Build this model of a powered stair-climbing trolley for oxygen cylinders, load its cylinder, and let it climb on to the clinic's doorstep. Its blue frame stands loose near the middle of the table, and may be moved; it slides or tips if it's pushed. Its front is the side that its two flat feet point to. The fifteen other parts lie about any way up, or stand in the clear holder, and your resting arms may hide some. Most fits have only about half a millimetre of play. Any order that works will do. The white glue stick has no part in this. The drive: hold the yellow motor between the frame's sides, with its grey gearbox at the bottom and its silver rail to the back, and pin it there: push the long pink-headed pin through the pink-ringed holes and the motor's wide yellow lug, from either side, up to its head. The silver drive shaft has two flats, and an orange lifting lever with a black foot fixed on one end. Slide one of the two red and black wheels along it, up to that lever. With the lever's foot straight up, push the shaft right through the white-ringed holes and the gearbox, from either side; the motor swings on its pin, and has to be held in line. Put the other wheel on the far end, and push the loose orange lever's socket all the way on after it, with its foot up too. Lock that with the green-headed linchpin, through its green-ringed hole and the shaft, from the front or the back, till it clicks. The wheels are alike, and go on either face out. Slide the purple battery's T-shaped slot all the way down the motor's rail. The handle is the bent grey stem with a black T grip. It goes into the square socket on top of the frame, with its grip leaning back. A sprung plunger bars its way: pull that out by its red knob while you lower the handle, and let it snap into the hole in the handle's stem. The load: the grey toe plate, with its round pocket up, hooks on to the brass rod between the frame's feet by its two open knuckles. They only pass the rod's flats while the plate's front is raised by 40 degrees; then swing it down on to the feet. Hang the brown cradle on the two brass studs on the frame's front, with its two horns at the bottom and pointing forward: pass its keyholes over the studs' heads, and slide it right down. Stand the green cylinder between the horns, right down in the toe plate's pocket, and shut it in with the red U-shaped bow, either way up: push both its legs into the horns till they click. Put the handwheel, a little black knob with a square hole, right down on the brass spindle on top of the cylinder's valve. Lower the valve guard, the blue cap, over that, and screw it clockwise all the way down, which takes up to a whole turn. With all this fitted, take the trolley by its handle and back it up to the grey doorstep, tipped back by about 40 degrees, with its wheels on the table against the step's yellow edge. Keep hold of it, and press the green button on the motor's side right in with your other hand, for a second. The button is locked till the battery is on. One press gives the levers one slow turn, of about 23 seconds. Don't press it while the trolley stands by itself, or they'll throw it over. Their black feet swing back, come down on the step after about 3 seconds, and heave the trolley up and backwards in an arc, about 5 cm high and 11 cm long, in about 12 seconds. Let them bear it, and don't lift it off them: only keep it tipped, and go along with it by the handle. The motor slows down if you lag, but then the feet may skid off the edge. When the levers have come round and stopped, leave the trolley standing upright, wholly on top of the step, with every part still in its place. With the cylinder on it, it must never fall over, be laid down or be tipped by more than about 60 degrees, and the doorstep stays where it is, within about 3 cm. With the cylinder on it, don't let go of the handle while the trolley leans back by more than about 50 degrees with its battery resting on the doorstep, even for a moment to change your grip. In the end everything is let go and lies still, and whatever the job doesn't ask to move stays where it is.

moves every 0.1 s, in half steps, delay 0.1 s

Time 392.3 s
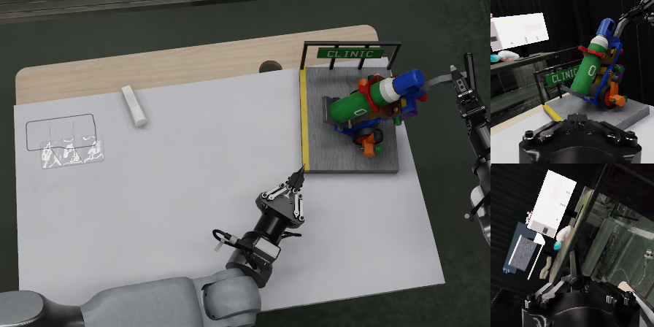C570 R589761394477516596541591495014e638721242 L526792360545522587584522451000e410741276

hold
hold
hold
hold
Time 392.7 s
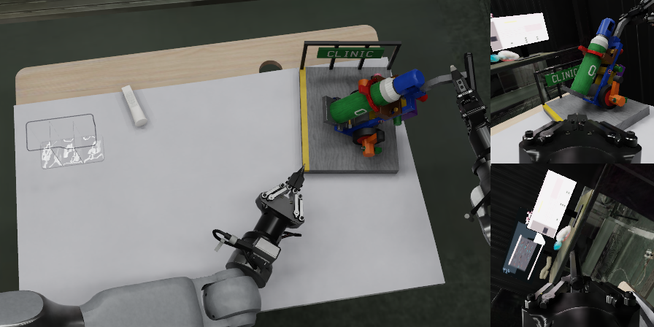C570 R589761394477516596541591495014e638721242 L526792360545522587584522451000e410741276

hold
hold
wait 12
R496498499500500498500
R492494501501500496500
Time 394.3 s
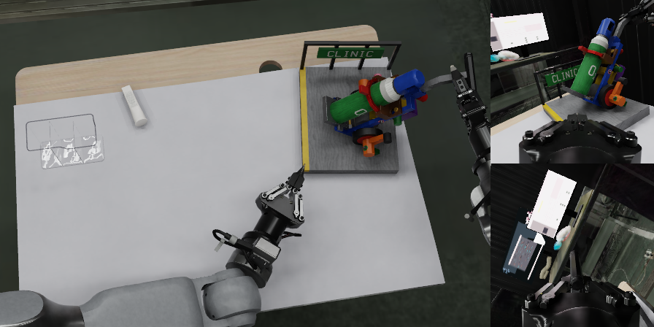C570 R589761394477516596541591495014e638721242 L526792360545522587584522451000e410741276

R484488500499500490500
R478484499500500486500
R466478499501500480500
R460476501501500476500
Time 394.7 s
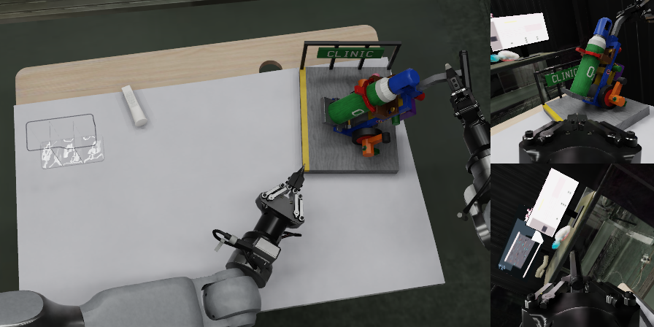C570 R585758395480518596551586494014e638721244 L526792360545522587584522451000e410741276

R450474499499498474500
R448474499500500472500
R444476499500500470500
R437480500500500470500
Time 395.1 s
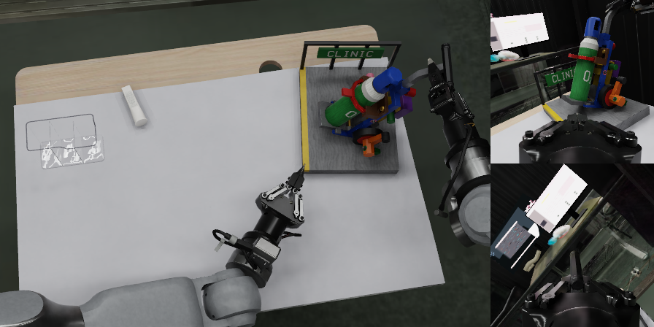C570 R575753395484522596568573494014e637722248 L526792360545522587584522451000e410741276

R437484500500500470500
R444488499499500474500
R464494499498498486500
R472498500500498488500
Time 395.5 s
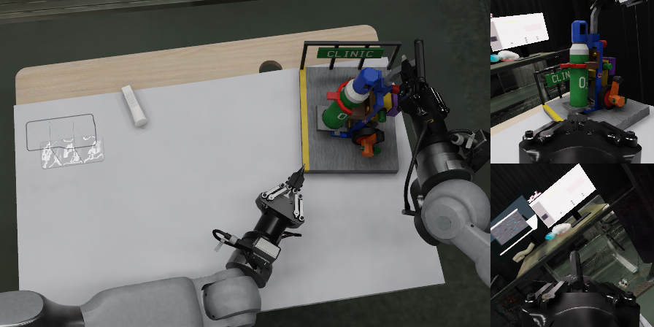C570 R564751394488525596580559494014e633727254 L526792360545522587584522451000e410741276

R476498501500500484500e482528516
R470498500500500486500e480530515
R484500500499502492500
R486502500499500494500
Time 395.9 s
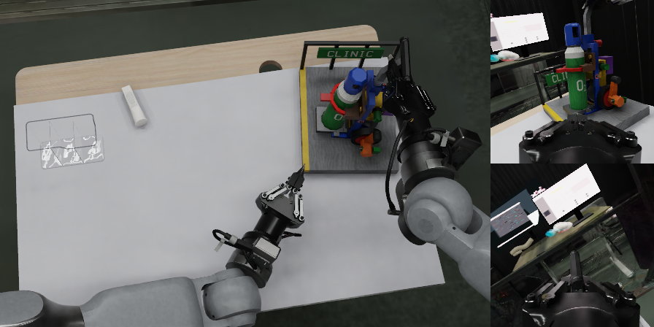C570 R560750395491526596586551494014e630731257 L526792360545522587584522451000e410741276

R488502500499500492500
R486502500499500492500
R486504500499500494500
R492504499
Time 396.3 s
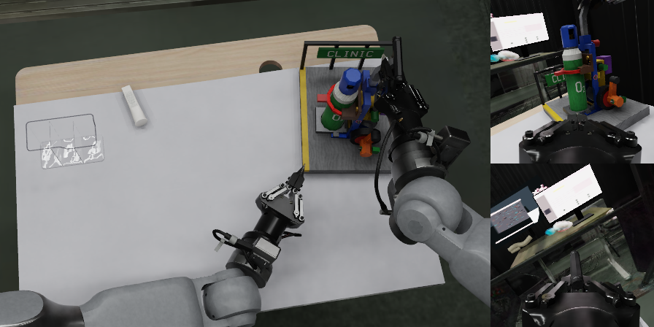C570 R557750395492527596588547494014e628733259 L526792360545522587584522451000e410741276

R494504499499500496500
R492504499499502494500
R494504499
R498504500
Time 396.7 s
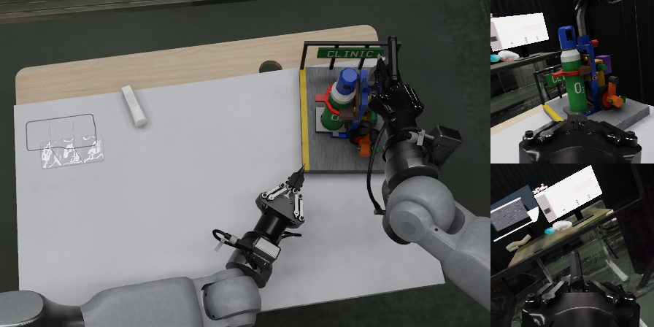C570 R555750395494527596589545494014e627734261 L526792360545522587584522451000e410741276

hold
R502504500
R502504500
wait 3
R502502500500500500530
R502502500500500500530
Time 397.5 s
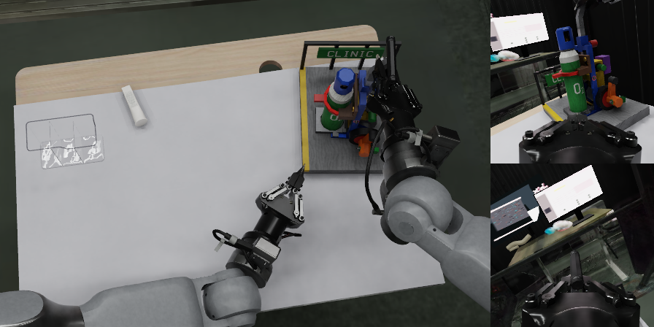C570 R555750395494527596589545493021e627734261 L526792360545522587584522451000e410741276

R500500500500500500522
R500498500500500500506
hold
hold
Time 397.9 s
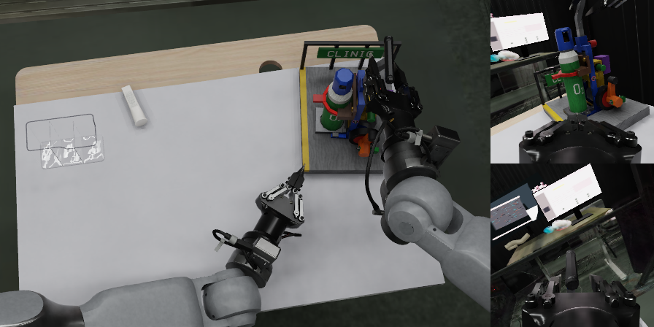C570 R555751395494528596589544493043e628733260 L526792360545522587584522451000e410741276

R498496500
R500488470 L500500500500500500540
R502482442 L500500500500500500540
R497482447 L500500500500500500540
R497480449 L500500500500500500540
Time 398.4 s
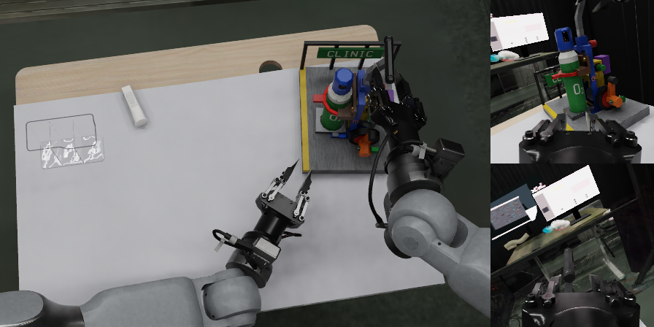C570 R556750387494528596590544493043e631730257 L526792360545522587584522451040e410741276

R501480446 L500500500500500500540
R497480449 L500500500500500500535
R494486471 L500500500500500500520
R497486475502498500540 L500500500500500500508
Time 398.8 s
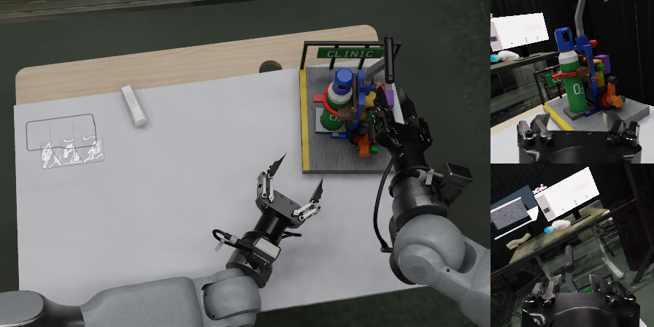C570 R556747378494528596589544493043e635724252 L526792360545522587584522451086e410741276

R501488474502498500540
R499488474502498500534e508490483
R497488479502500500515e504496486
R496490483500500500506
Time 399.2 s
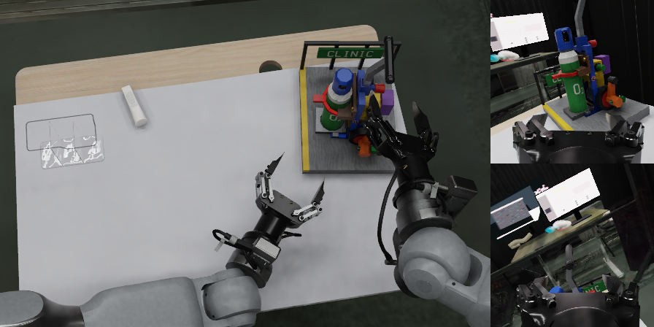C570 R557746373494528596590544493086e637721250 L526792360545522587584522451087e410741276

R496490483
R498490484
R498492486
R498492488
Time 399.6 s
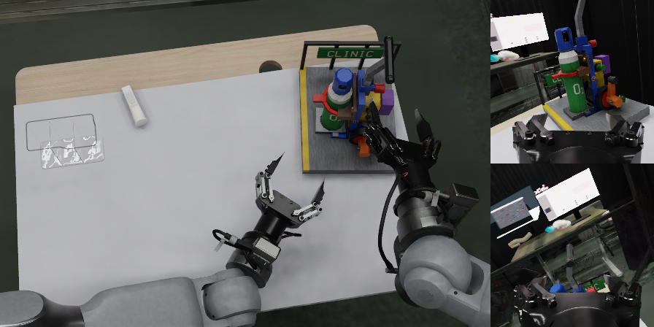C570 R557745370494528596590544493087e638719249 L526792360545522587584522451087e410741276

R499492494
R498492498
R498492500
R498494500
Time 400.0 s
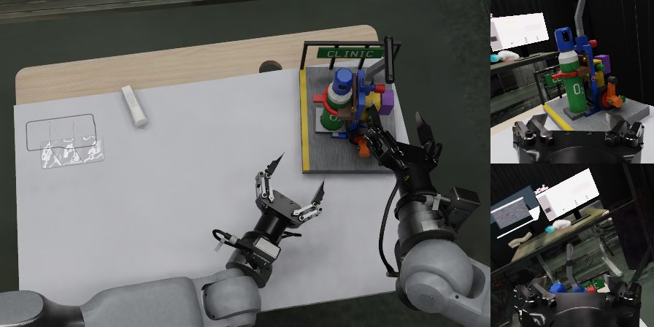C570 R557745369494528596590544493087e638718249 L526792360545522587584522451087e410741276

R498494500
R498494500
R498494500
R498494500
R498494500
R500496500
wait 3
